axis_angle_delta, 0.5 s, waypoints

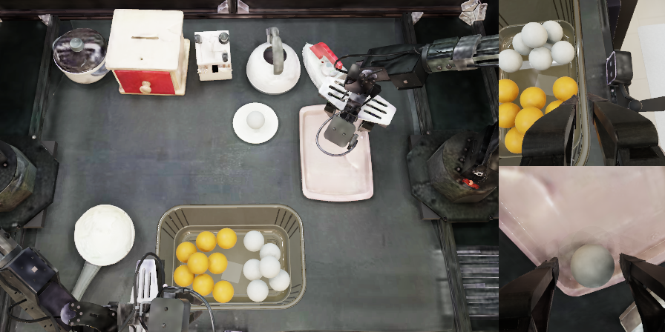R 124 -246 27, 0 0 -100, 50 86 0, 56. L -258 64 127, 6 -71 -71, -100 1 -9, 7. Camera -294 -12 867, 35 -2 -93, -3 -100 1

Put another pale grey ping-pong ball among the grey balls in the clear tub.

right position: 0.0 0.0 -0.2; rotation: 0.27 -0.91 0.32 0.1; gripper: 2.2
left rotation: -0.46 -0.74 0.48 0.1; gripper: 0.0
